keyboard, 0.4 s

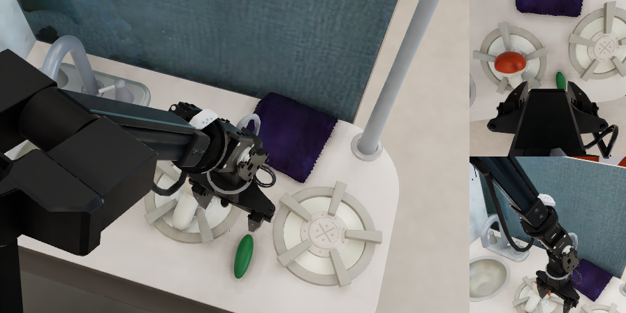R -3 634 243, 2 100 2, 89 0 -46, 56. Camera 721, 0 90 44, 100 0 0

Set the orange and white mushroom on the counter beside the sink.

> a15 w14 i1 e4 l1
